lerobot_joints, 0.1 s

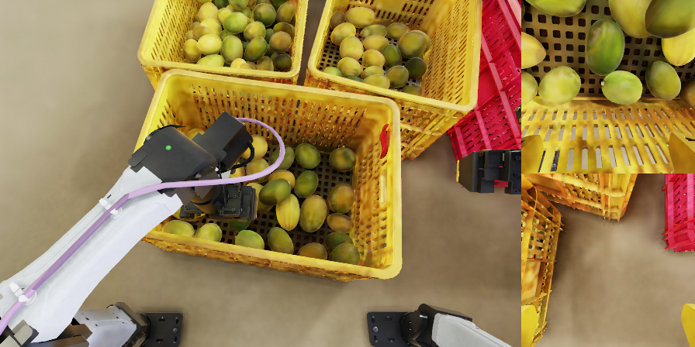R joints -13 77 97 -84 -5 -12, 269 -356 304, 45 -2 -89, 1 -100 2, 93. L joints -38 95 92 -83 7 -35, 229 105 189, -2 -14 -99, -6 -99 14, 80. Camera 85 36 753, 36 -1 -93, 0 -100 0
{"right_j1.pos": -12.7, "right_j2.pos": 76.7, "right_j3.pos": 97.3, "right_j4.pos": -84.1, "right_j5.pos": -5.0, "right_j6.pos": -12.2, "right_grip.pos": 100, "left_j1.pos": -37.9, "left_j2.pos": 94.7, "left_j3.pos": 91.6, "left_j4.pos": -82.6, "left_j5.pos": 6.8, "left_j6.pos": -35.0, "left_grip.pos": 86}

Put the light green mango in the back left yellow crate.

{"right_j1.pos": -12.7, "right_j2.pos": 76.7, "right_j3.pos": 97.3, "right_j4.pos": -84.1, "right_j5.pos": -5.0, "right_j6.pos": -12.2, "right_grip.pos": 100, "left_j1.pos": -38.9, "left_j2.pos": 97.8, "left_j3.pos": 87.8, "left_j4.pos": -79.5, "left_j5.pos": 11.9, "left_j6.pos": -35.8, "left_grip.pos": 85}
